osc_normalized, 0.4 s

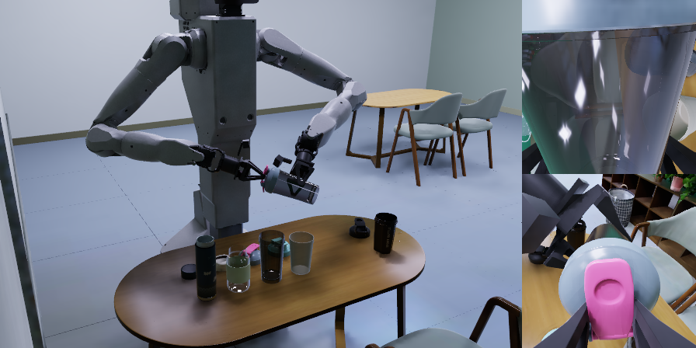R 455 -56 346, 50 81 -31, 86 -48 15, 33. L 517 51 301, 60 -58 -55, -63 9 -77, 78. Base. Head 0 64. Camera 1853 -802 932, -83 44 -34, 47 88 0

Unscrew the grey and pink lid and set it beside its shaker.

[0.008, 0.004, -0.016, -0.290, -0.513, 0.183, 1.00, 0.004, 0.002, 0.001, 0.000, -0.002, 0.001, 0.16, 0.000, 0.000, 0.000, 0.000, 0.000]
